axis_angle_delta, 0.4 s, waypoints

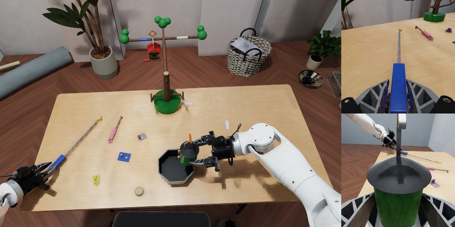R 402 -75 148, -5 94 -35, 100 5 0, 56. L 408 468 25, 77 -46 -44, -50 -87 2, 22. Camera 5 -15 974, 57 1 -82, 1 -100 -1

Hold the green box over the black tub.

right position: 0.0 0.0 0.0; rotation: -0.83 0.56 0.05 0.1; gripper: 1.6
left position: -0.1 -0.1 -0.8; rotation: -0.55 0.55 -0.63 0.2; gripper: 3.9
